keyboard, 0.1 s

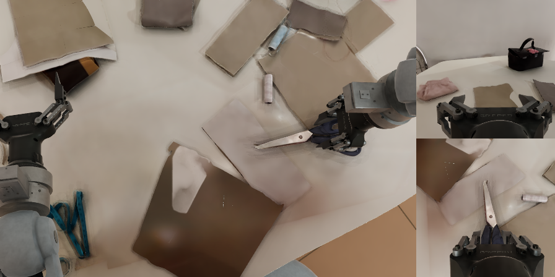R 200 1080 253, -37 93 -3, -7 0 100, 39. L -303 969 327, -13 26 96, 99 -2 14, 102. Camera 1114, 0 97 22, 100 0 0

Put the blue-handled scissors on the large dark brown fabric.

R> a7 r5 s7 x39
